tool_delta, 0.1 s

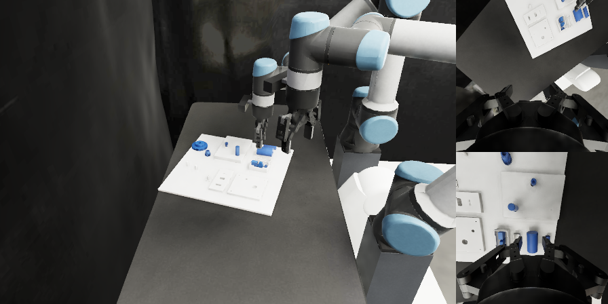R 122 703 1157, 0 100 0, 27 0 96, 47. L 172 473 768, 2 100 0, 70 -2 71, 85. Camera 771, 0 55 84, 100 0 0

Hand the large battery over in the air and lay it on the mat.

R497501522500500500501
